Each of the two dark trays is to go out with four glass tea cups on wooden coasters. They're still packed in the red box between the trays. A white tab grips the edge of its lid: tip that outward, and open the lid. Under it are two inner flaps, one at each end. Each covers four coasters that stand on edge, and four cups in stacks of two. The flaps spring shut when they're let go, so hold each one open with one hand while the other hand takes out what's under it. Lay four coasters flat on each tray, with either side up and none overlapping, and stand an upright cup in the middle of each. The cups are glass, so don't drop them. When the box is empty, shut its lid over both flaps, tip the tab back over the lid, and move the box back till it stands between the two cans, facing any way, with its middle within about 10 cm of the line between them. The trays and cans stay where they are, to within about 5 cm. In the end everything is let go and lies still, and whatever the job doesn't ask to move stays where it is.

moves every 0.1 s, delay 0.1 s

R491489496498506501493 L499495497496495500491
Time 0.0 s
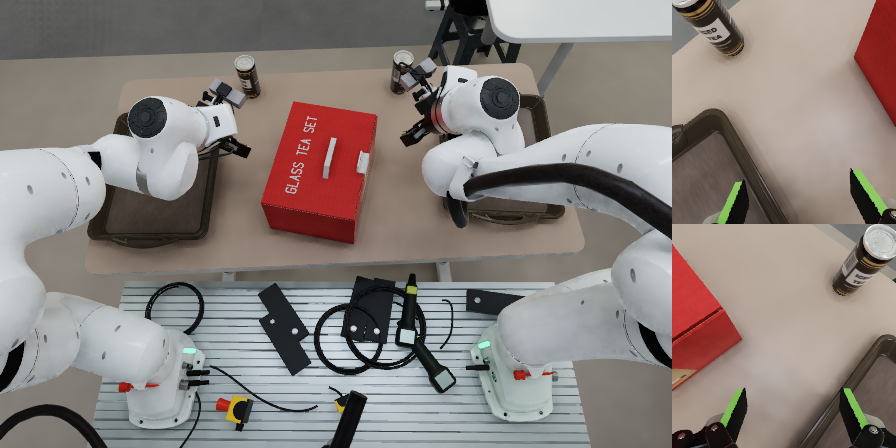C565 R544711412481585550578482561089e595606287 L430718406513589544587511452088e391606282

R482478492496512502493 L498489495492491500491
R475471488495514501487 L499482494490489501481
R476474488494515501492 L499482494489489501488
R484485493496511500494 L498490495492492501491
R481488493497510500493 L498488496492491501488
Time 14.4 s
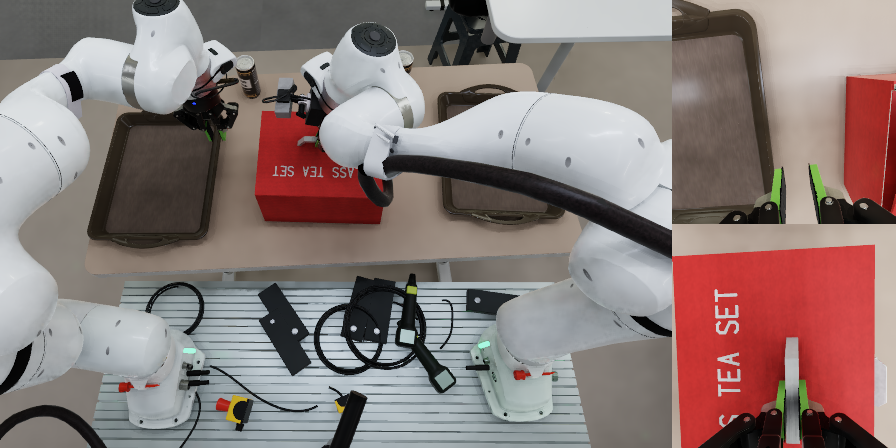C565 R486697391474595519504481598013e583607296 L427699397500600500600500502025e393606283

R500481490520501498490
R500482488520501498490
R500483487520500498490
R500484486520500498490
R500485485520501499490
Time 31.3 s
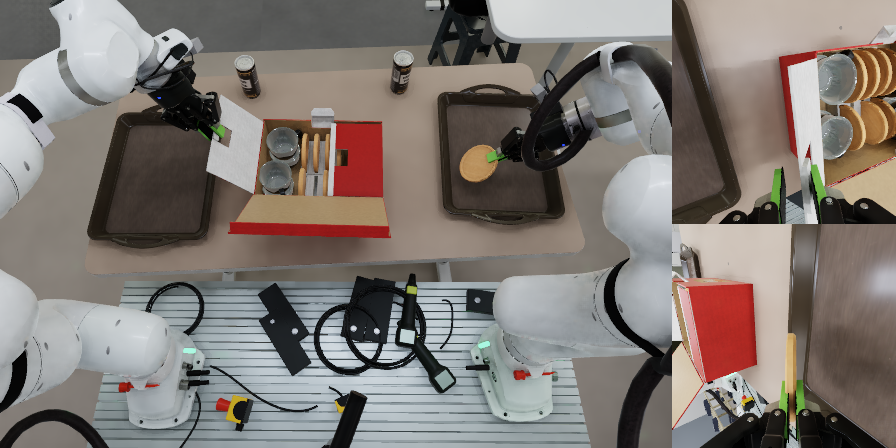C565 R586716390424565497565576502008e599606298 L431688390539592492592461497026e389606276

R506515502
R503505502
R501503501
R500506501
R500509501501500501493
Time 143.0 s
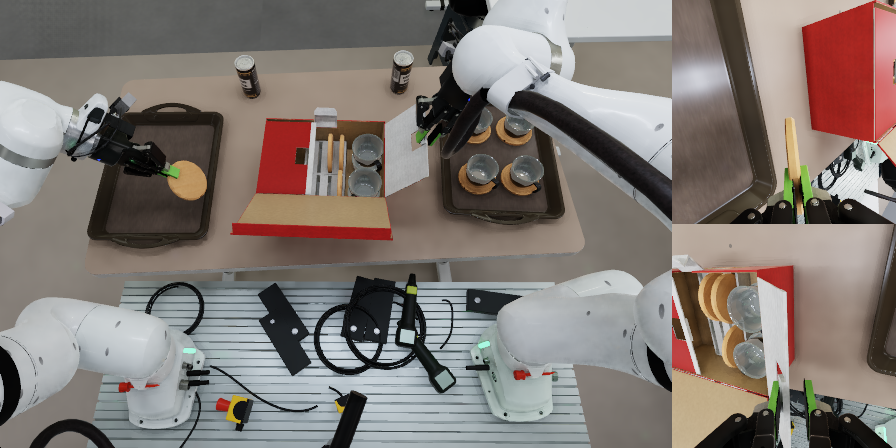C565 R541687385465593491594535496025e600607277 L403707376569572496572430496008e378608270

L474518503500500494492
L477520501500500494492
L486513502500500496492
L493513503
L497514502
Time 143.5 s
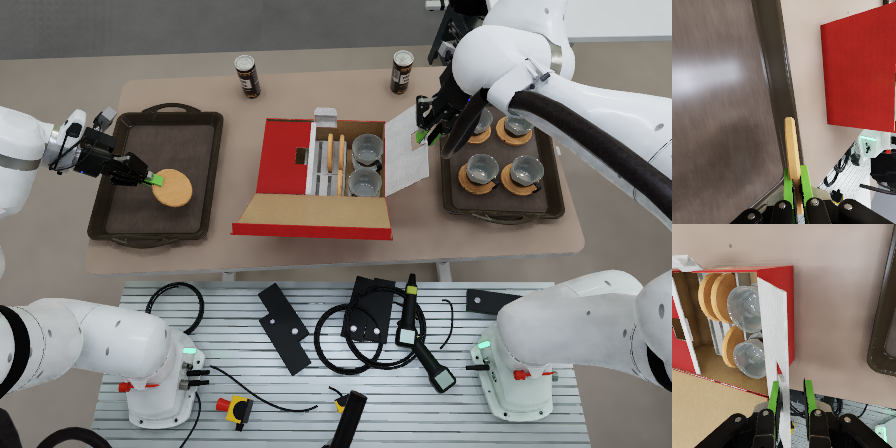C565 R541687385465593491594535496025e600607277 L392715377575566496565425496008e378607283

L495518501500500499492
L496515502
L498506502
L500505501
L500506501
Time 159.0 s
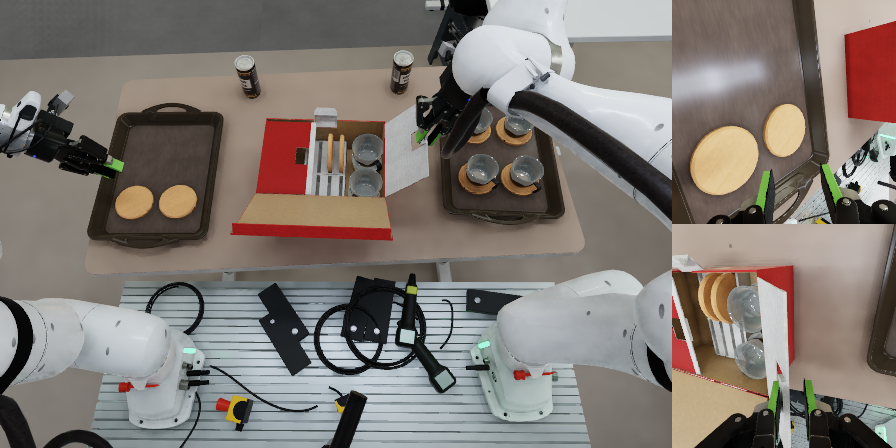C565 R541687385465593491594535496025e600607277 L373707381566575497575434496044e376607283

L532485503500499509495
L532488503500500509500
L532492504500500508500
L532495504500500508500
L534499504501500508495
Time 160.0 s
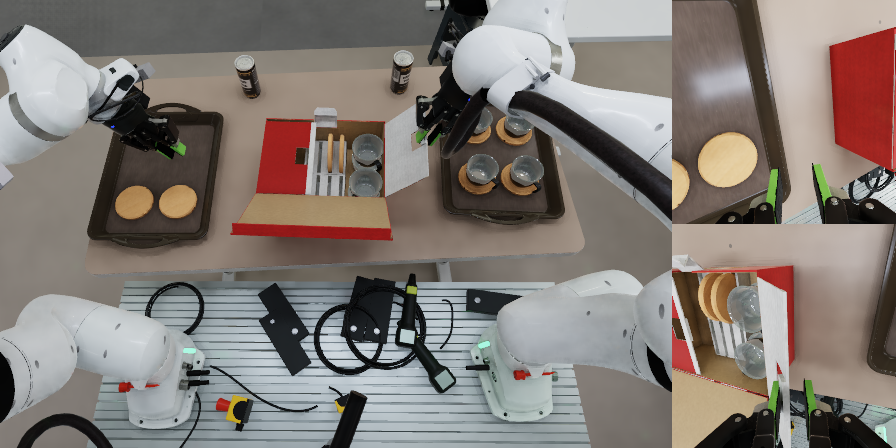C565 R541687385465593491594535496025e600607277 L408699386542591498591458496031e380608269

L533503506500500508495
L534502506500500508495
L533501506501499508494
L533502506501499508500
L533502506500500508500
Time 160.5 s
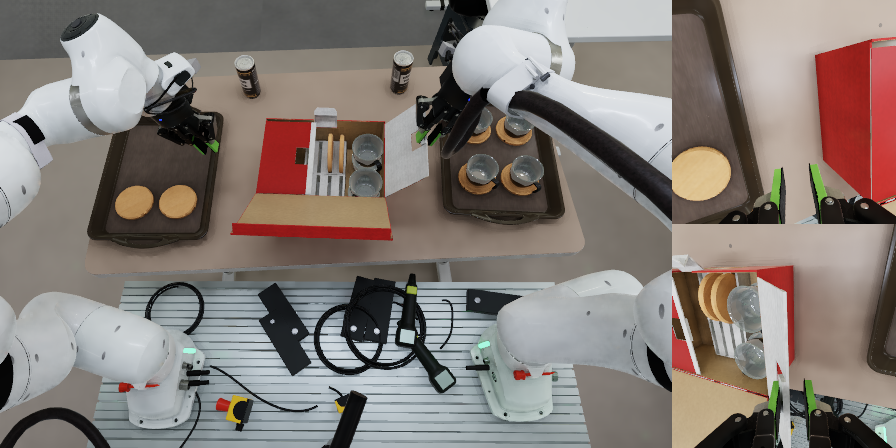C565 R541687385465593491594535496025e600607277 L426700389529596499596471496025e385607274

L534502506500500507500
L533501507500500507500
L533502506500500506500
L533502506500500506500
L533502507500500505500
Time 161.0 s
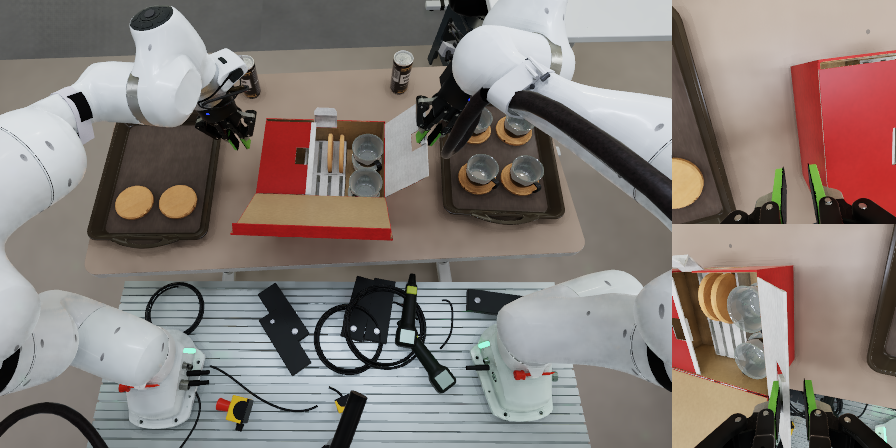C565 R541687385465593491594535496025e600607277 L444700392517598499598483495024e391606282

L534502507500499505500
L534502507500499505500
L534502507500500505500
L533501506500500504500
L532502506500500504500
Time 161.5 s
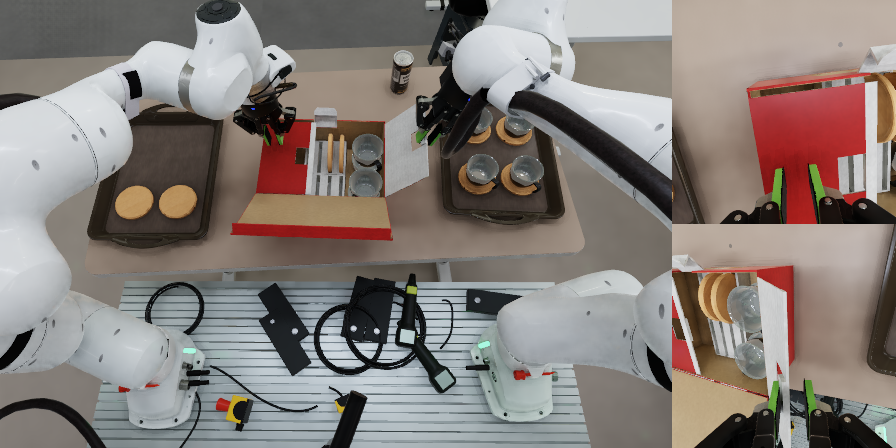C565 R541687385465593491594535496025e600607277 L462701396510600500599490495024e397607293

L533503506500500504500
L535502507500500505500
L533501507500500505500
L519501505500500503500
L515501504500499502500
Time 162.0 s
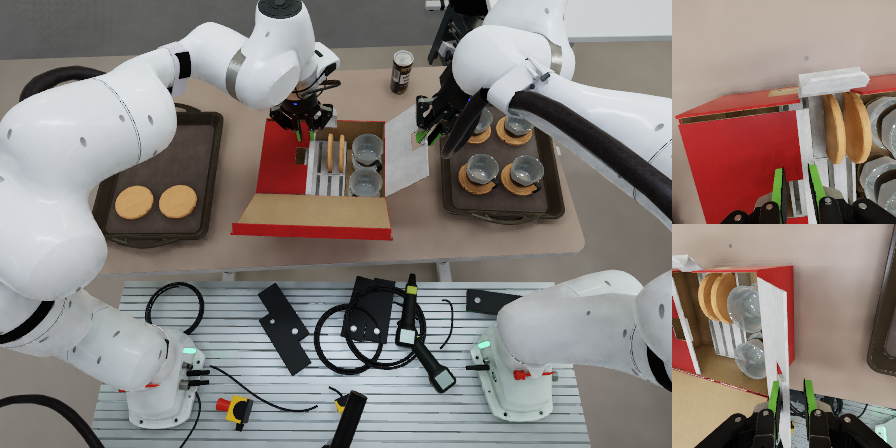C565 R541687385465593491594535496025e600607277 L479702399504600500600496495024e405610304

L514501504500499502500
L520501504
L515503503500500503500
L508504502
L507504501
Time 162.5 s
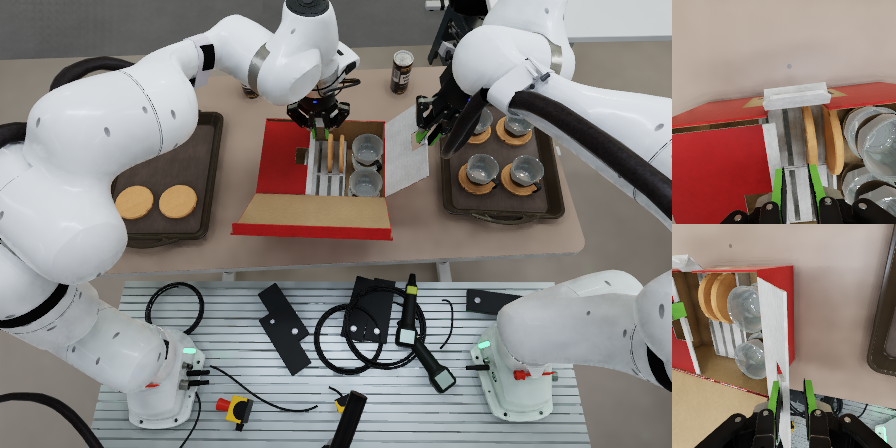C565 R541687385465593491594535496025e600607277 L486703400501600500600499496024e409612309

L508505500
L506505502
L506504501
L506505501
L506505501
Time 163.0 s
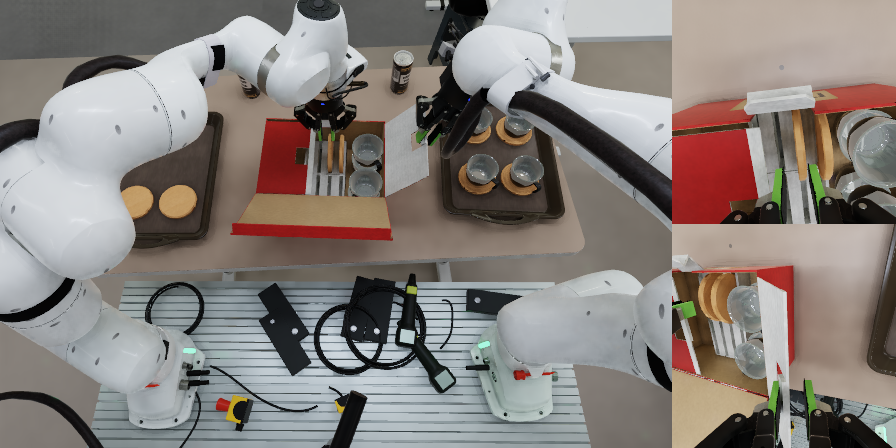C565 R541687385465593491594535496025e600607277 L490705400500600500600500496024e411613311

L504504502
L501501501
L500500501
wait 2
L499510501
L500520501
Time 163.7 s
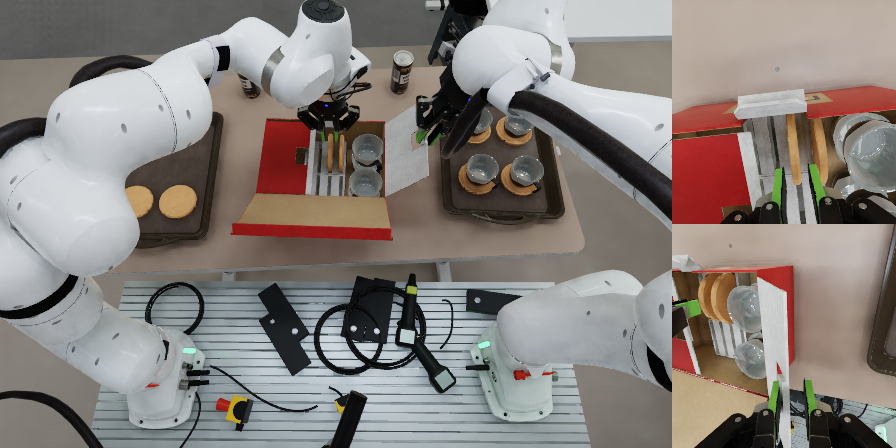C565 R541687385465593491594535496025e600607277 L491706401500600500600500496024e412614313

L501527501
L501525501
L500512501501500501476
L499504501500500501476
L500499501500500501479
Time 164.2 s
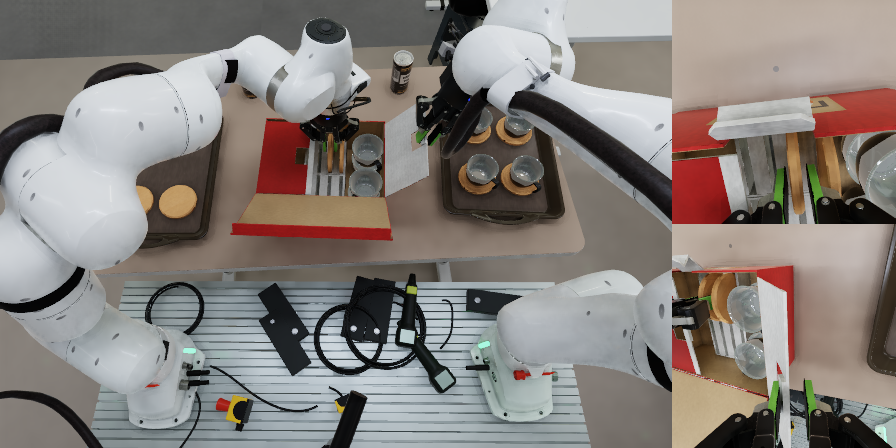C565 R541687385465593491594535496025e600607277 L491716401500600500600500496016e413615315

L499500501500500500488
L500482501500500500492
L500462501500500500492
L499443500500500500492
L499440498
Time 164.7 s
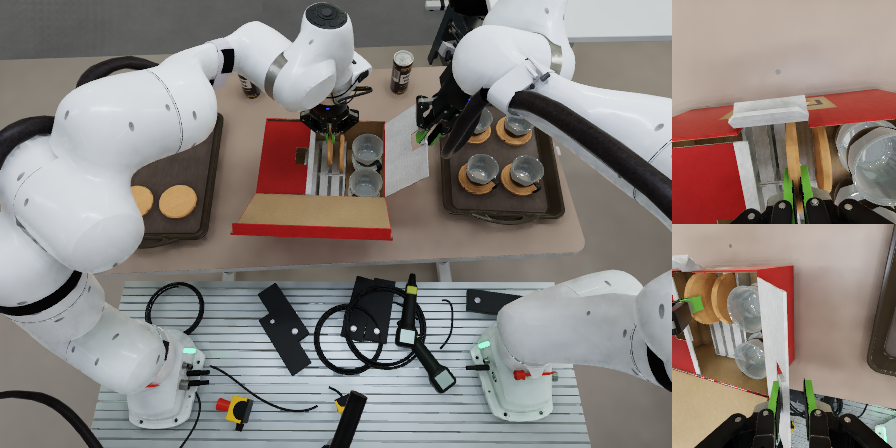C565 R541687385465593491594535496025e600607277 L491706401499600501600501496008e412615313

L497445499
L495446500499500499492
L483461502499498495492
L472477503500498492492
L464497504500498490492
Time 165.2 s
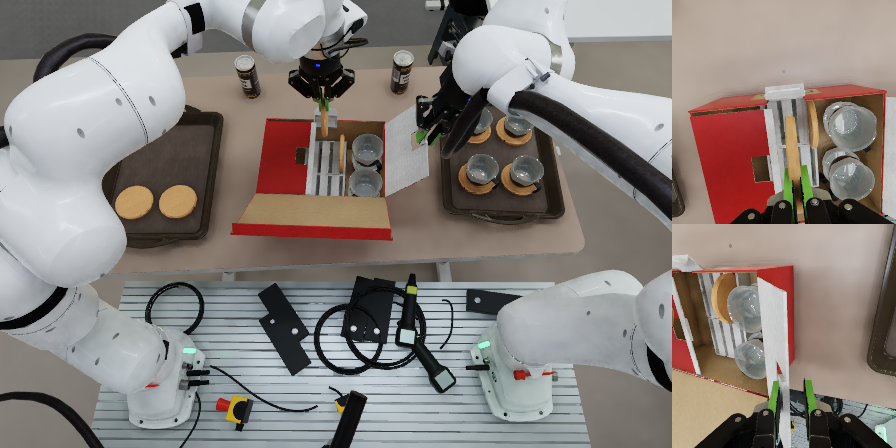C565 R541687385465593491594535496025e600607277 L487680402503600501600497498008e408611307

L466503503501497490492
L467505503501497490492
L467505504501497490492
L466504504501497490492
L467504504501498490492
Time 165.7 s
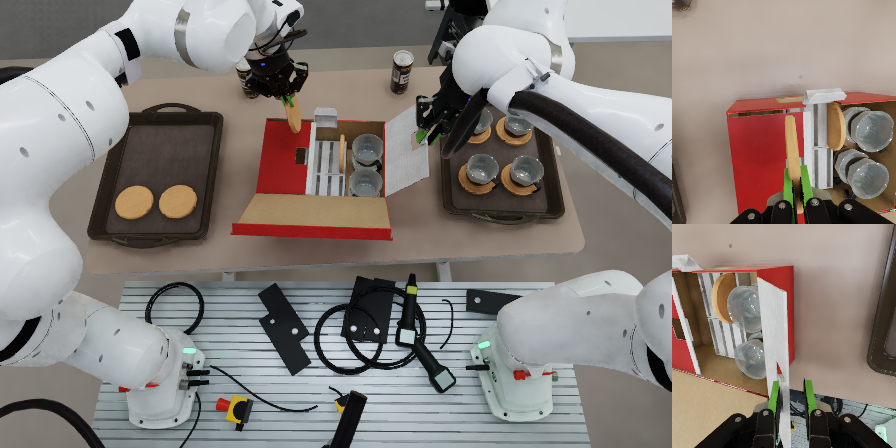C565 R541687385465593491594535496025e600607277 L469680404520598503598479503008e398607295

L467504504501498490492
L467504504501497490492
L467504504501497490492
L467503503501497490492
L467505504501497490492
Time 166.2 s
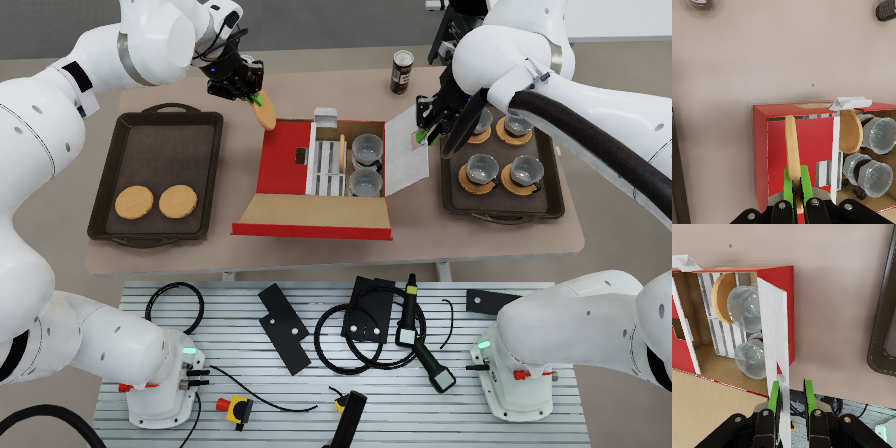C565 R541687385465593491594535496025e600607277 L451682407537593507593463508008e392606287

L467506504501498491492
L468509504501498491492
L469509504501498491492
L470512504501498491492
L470514504501498492492
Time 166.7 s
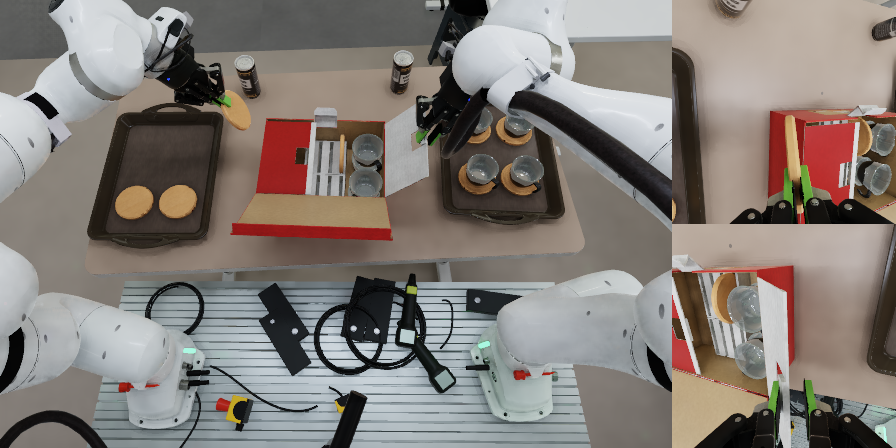C565 R541687385465593491594535496025e600607277 L434686409550586510585449512008e387606284

L471517505501498493492
L472519505501498493492
L473520505501498494492
L473519505501498494492
L473518505501498494492
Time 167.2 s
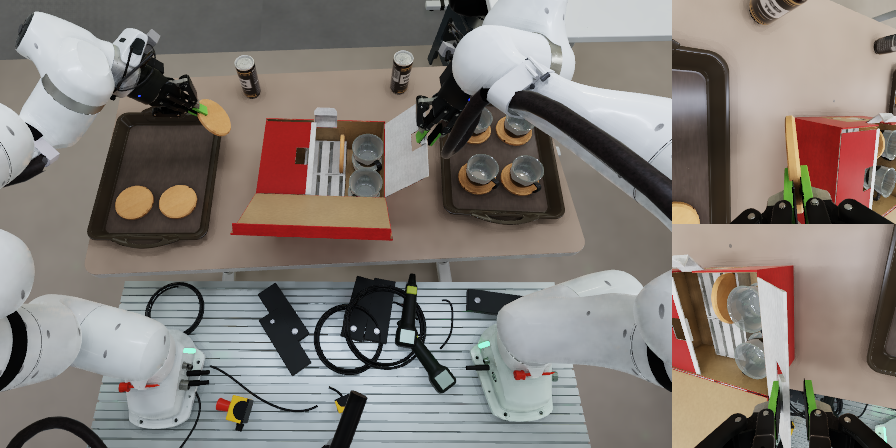C565 R541687385465593491594535496025e600607277 L418696411559579514578439514008e385606286

L473519505501499493492
L472520505501499493492
L473519505500498493492
L473518506500498494492
L473518506501499494492
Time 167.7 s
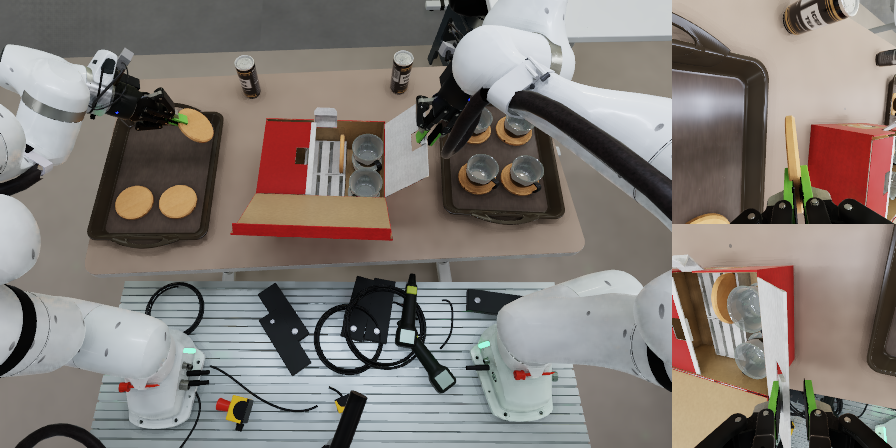C565 R541687385465593491594535496025e600607277 L404706413567572517570431517008e384607294

L474521505501499494492
L477522504501499494492
L487513504501499496492
L494512503
L497514502500500498492
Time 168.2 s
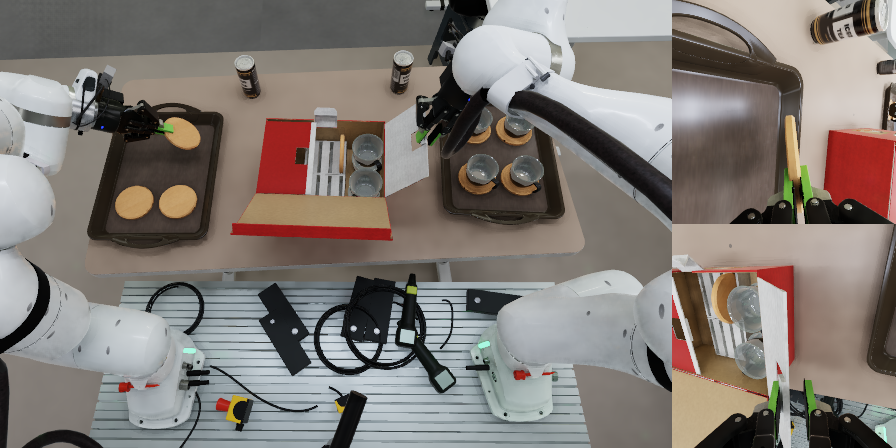C565 R541687385465593491594535496025e600607277 L393715414572566519564425517008e384609305

L495519501
L495515502
L498508502
L500507501
L500509500
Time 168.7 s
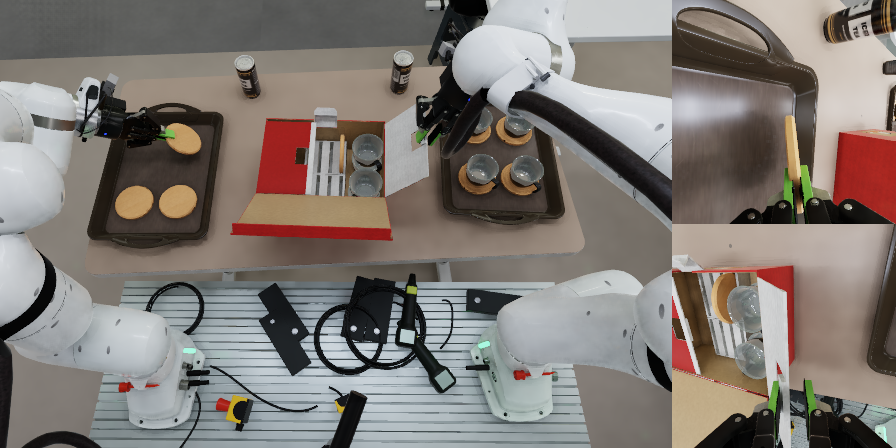C565 R541687385465593491594535496025e600607277 L391722414573565519563424517008e384610310

L500507501
L500506501
L500507501
L500506501
L500503501
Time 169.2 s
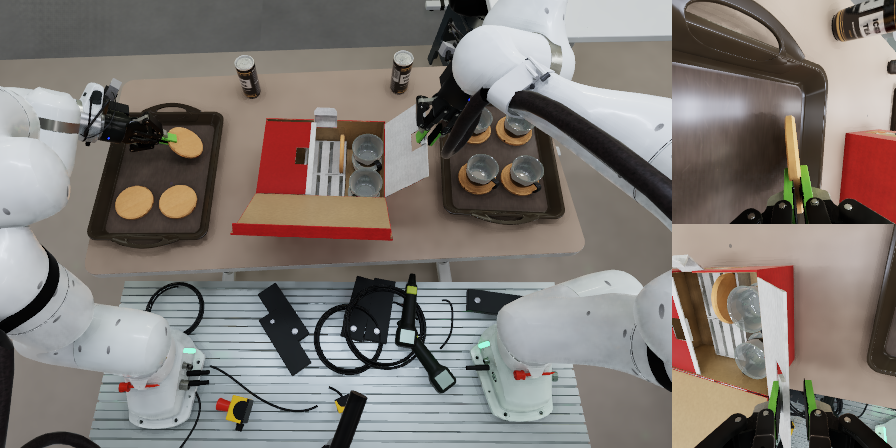C565 R541687385465593491594535496025e600607277 L391726414573565519563424517008e385611313

hold
hold
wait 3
L500501500501499500540
L500501500501499500540
L499502499500500500540
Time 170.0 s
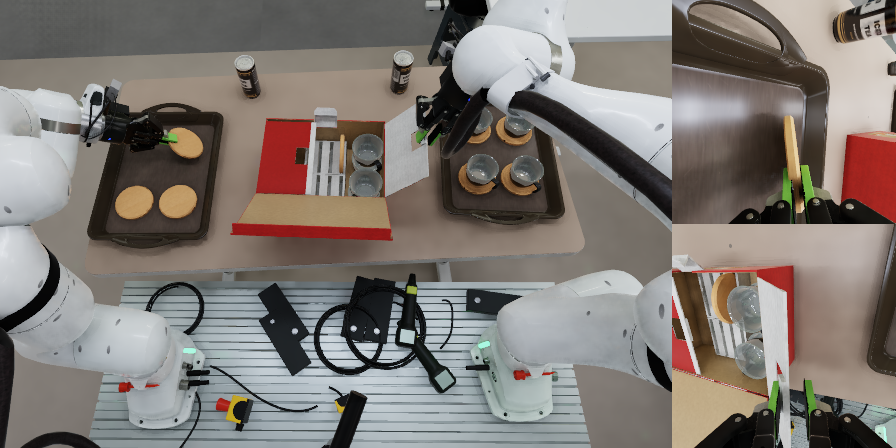C565 R541687385465593491594535496025e600607277 L391727415573565520563424517014e384611313

L498502499500500500531
L490503497500500500522
L483504495500500500514
L483494495500501499505
L488484497
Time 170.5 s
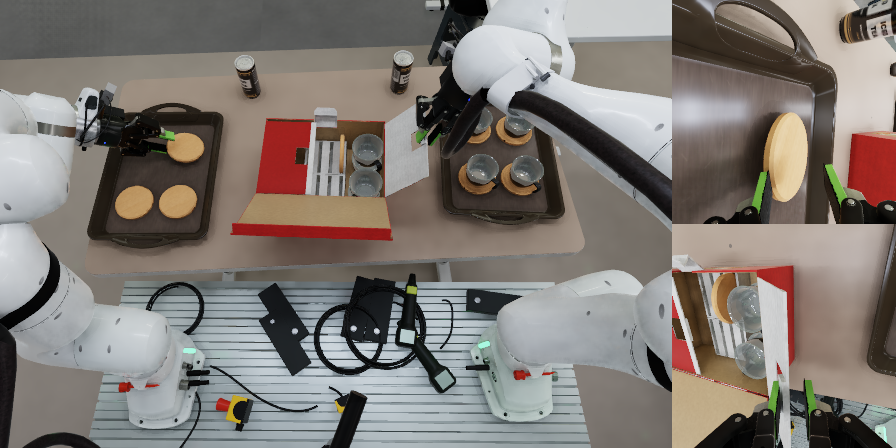C565 R541687385465593491594535496025e600607277 L387728413573565521563424517050e384611312

L505469497499502504500
L517460495499502508500
L535459494499503513493
L541469492498504516493
L545476492497505517489
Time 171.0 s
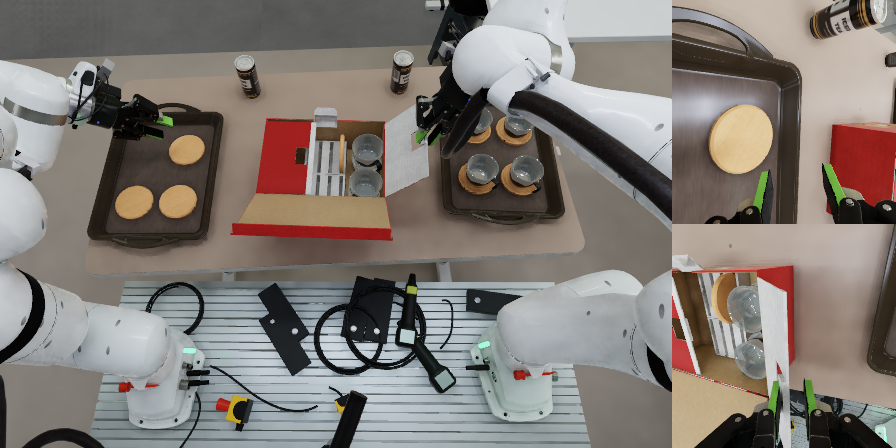C565 R541687385465593491594535496025e600607277 L394711412566574516572432514045e384607298

L544473493498505517495
L535477493499504515493
L530481495499503512500
L527488496498503511494
L528490496498503511500
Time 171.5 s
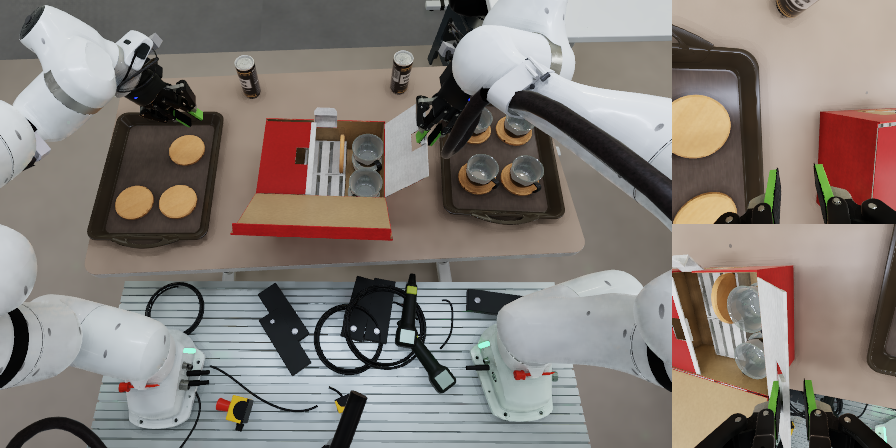C565 R541687385465593491594535496025e600607277 L415699409546589509588454509034e386606287

L531492495499503511493
L530495495499503511500
L530499495499503511494
L532501497499503510500
L532504497499502509495
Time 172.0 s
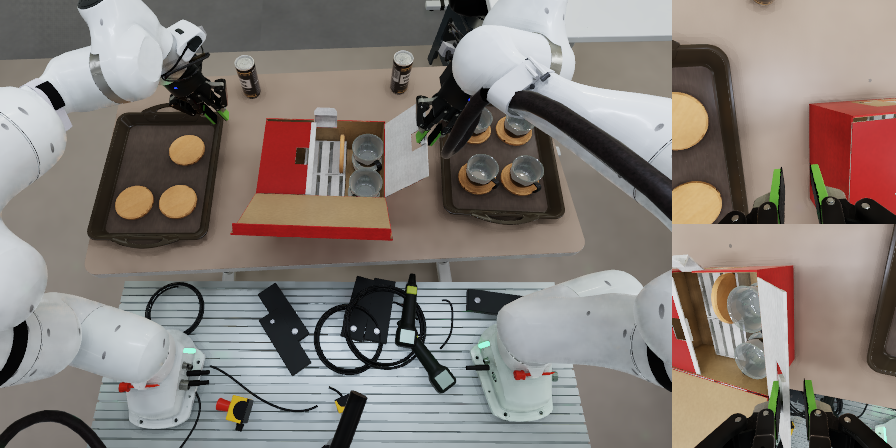C565 R541687385465593491594535496025e600607277 L431696407528596505596472504025e390606288

L531503497499502508500
L531502496499502507500
L531501497499502507500
L532502497499501506500
L533501497499501505500
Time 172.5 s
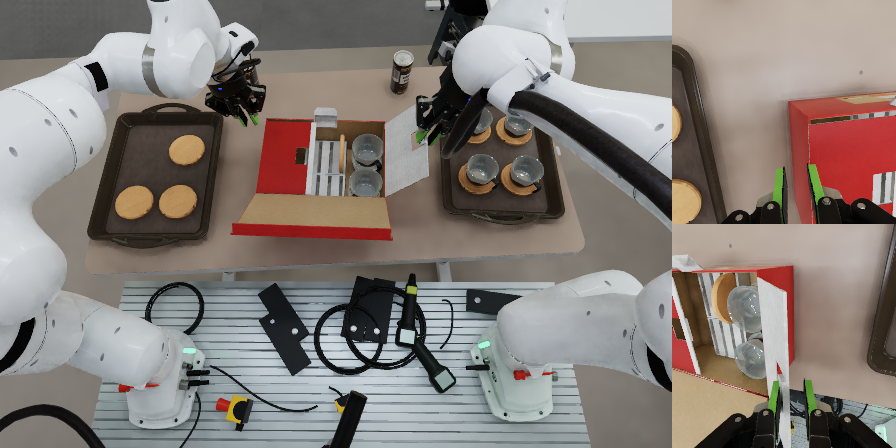C565 R541687385465593491594535496025e600607277 L448697405516599502599484500023e395606293

L531501497500501504500
L531501497500500504500
L532501496500500503500
L533502496499501503500
L532501497499501504500
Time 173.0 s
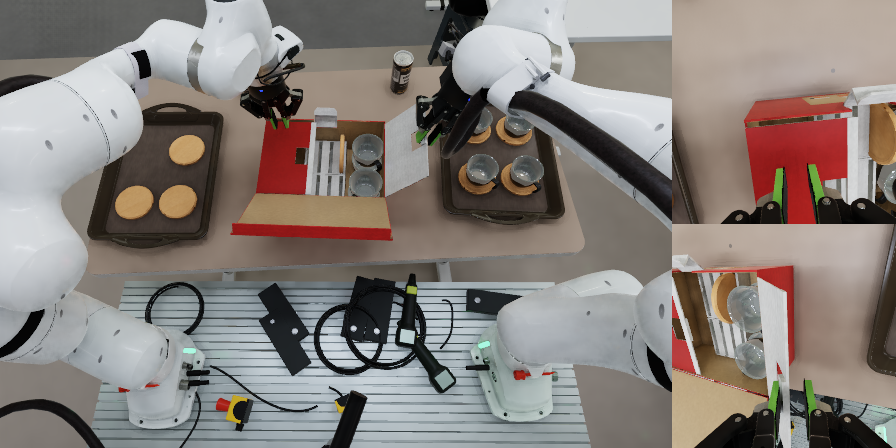C565 R541687385465593491594535496025e600607277 L465698404510600501600490499023e400608299

L532501497499501504500
L533501497500501504500
L532501497500501503500
L532501497500501504500
L531501497500500504500
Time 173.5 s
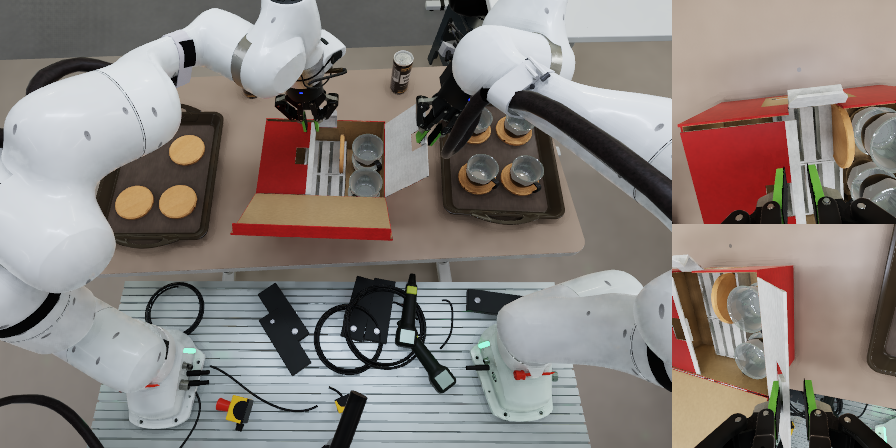C565 R541687385465593491594535496025e600607277 L483698402504600501600496496023e406611306

L519501499
L515504500
L512506500499501501500
L517509498
L513507499500500502500
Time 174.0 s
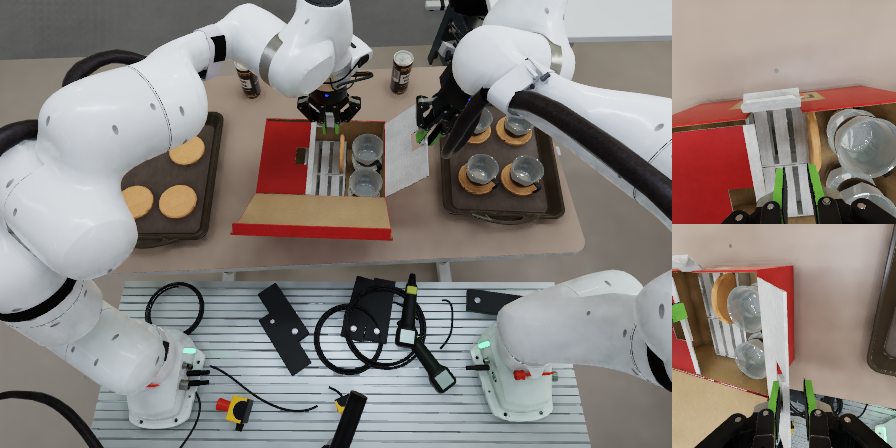C565 R541687385465593491594535496025e600607277 L493700401501600500600499496023e412614312

L506506500
L503506500
L504509500
L504509501
L504507500
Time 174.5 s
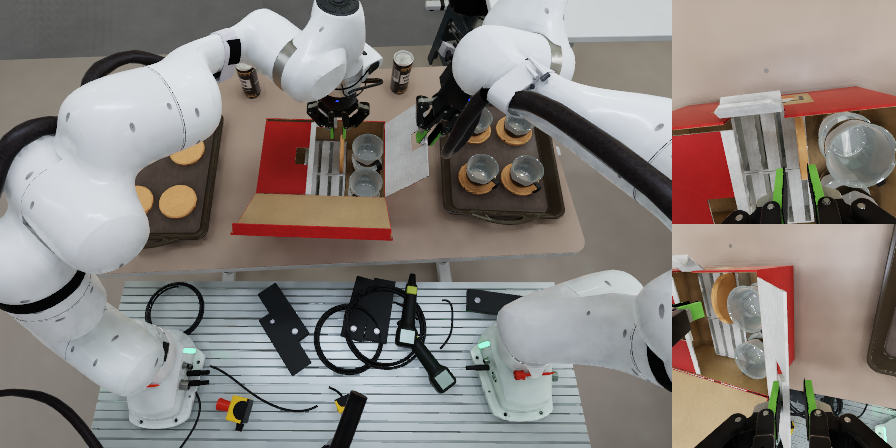C565 R541687385465593491594535496025e600607277 L496704401500600500600500496023e414616314

L503506500
L503507500
L502505501
L501503501
hold
